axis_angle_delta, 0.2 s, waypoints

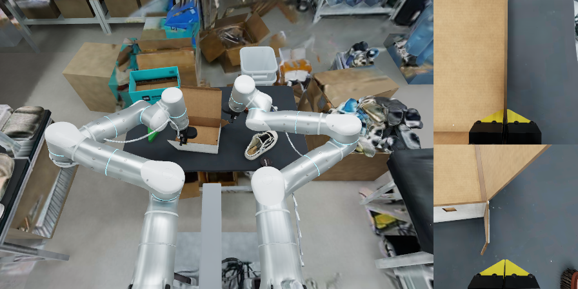R 799 -96 121, 29 10 -95, 93 -28 25, 0. L 632 205 87, 0 0 -100, -99 13 0, 2. Camera -117 -18 1266, 53 2 -85, 0 -100 -2

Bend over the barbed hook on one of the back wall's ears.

right position: -0.4 0.3 -0.6; rotation: -0.96 -0.27 -0.13 7.5
left position: -0.1 0.1 -0.2; rotation: 0.47 0.86 -0.21 0.3; gripper: 0.0
